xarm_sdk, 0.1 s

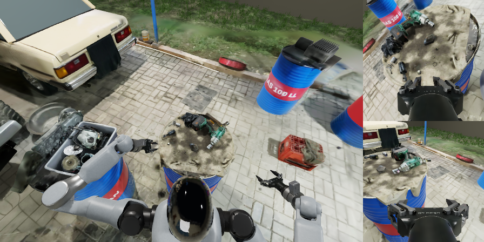R 302 -479 158, 77 27 -57, 35 -94 3, 102. L 461 206 147, 41 -51 -75, -91 -19 -37, 32. Camera -107 26 1173, 62 2 -79, 4 -100 1
right.set_servo_cartesian([302.2, -479.1, 157.8, 177.4, -55.0, 22.4])
right.set_gripper_position(850)
left.set_servo_cartesian([461.4, 205.8, 146.9, -153.7, -32.9, -93.5])
left.set_gripper_position(268)

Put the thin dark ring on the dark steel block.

left.set_servo_cartesian([470.1, 185.4, 145.7, -157.6, -26.6, -97.2])
left.set_gripper_position(264)
